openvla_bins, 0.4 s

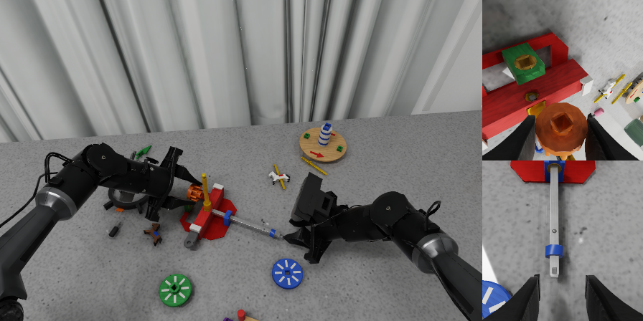R 105 138 682, -59 28 75, 38 -72 58, 33. L -103 64 710, 64 28 71, 32 -94 9, 34. Camera 654, 0 -66 -75

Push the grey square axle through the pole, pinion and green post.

128 128 128 129 128 128 82 128 129 128 128 128 128 0
